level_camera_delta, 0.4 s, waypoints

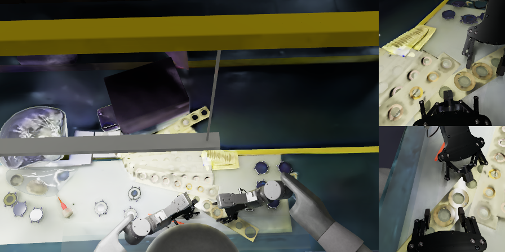R 102 1153 167, -68 72 -15, -22 0 98, 52. L 13 1166 201, 71 54 46, 54 0 -84, 0. Camera 1181, 0 92 40, 100 0 0

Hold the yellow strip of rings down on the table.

R497510499500500500499 L500504499499500500500
